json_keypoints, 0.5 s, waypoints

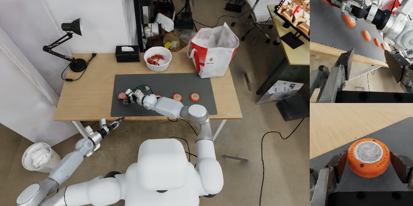R 674 251 50, 47 72 -50, 84 -55 0, 67. L 455 236 113, 70 -66 -27, -25 -58 77, 52. Camera -110 22 1262, 51 -1 -86, -4 -100 -1
{"right": {"points": [617.2, 163.8, 109.7, 637.7, 274.8, 50.0, 710.7, 226.7, 49.6]}, "left": {"points": [370.5, 315.4, 145.2, 445.9, 215.3, 141.4, 464.1, 257.3, 85.3]}}

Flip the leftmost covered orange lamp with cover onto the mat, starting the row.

{"right": {"points": [578.5, 68.4, 156.4, 555.6, 177.0, 96.9, 631.1, 166.1, 96.9]}, "left": {"points": [396.3, 291.4, 119.8, 480.3, 202.1, 145.1, 485.9, 216.3, 74.9]}}
